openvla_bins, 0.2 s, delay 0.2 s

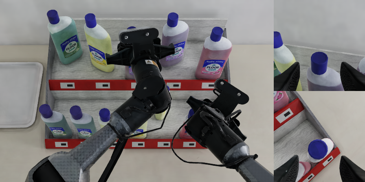R 222 69 823, 38 2 92, 74 59 -32, 55. L -4 -134 791, -18 -64 75, 98 -16 9, 55. Camera 967, 0 -48 -88

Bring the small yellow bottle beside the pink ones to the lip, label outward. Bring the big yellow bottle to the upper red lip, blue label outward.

127 126 127 128 123 115 144 126 127 126 126 130 132 144
